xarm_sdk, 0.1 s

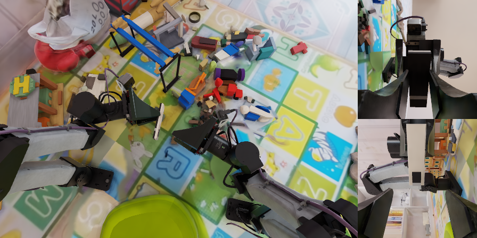R 186 1 177, 35 94 -2, -2 -1 -100, 79. L 238 81 179, 40 -92 -1, 2 0 100, 30. Camera 95 -19 697, 26 6 -96, 21 -98 0
right.set_servo_cartesian([186.0, 0.9, 177.0, -91.2, 0.8, -20.4])
right.set_gripper_position(776)
left.set_servo_cartesian([238.0, 80.7, 179.3, 90.6, 1.2, 23.4])
left.set_gripper_position(290)

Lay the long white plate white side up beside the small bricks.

right.set_servo_cartesian([189.9, 24.5, 180.8, -91.0, -0.1, -20.6])
right.set_gripper_position(781)
left.set_servo_cartesian([238.8, 80.7, 178.2, 90.8, 1.2, 23.5])
left.set_gripper_position(191)
